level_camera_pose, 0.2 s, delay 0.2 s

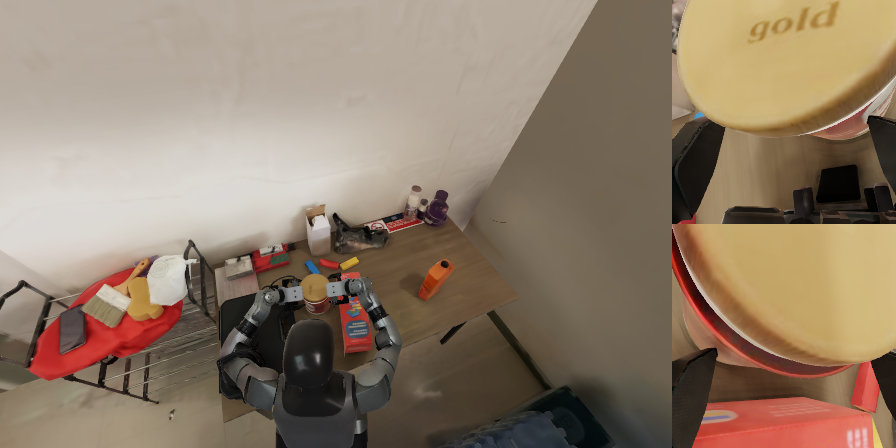R -8 970 500, -66 70 26, -12 -44 89, 82. L -119 972 485, 65 64 42, 13 45 -89, 82. Camera 1082, 1 75 66, 100 -1 0
R498742375434570526488456589082 L470743371565564542513545411082

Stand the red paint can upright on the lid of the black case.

R492731372429567522483454587082 L476730369571559538507547412082
